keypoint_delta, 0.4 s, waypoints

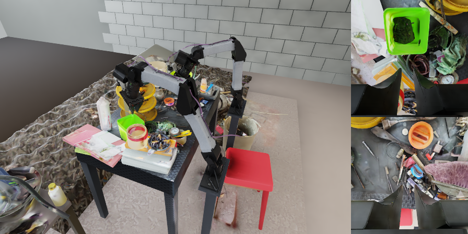R 33 643 1219, -47 87 14, 32 2 95, 22. L -216 591 880, -29 89 34, 76 0 65, 22. Camera 807, -1 58 81, 100 1 0

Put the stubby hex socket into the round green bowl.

R464600422508504488502502499 L500500500497500497504500503
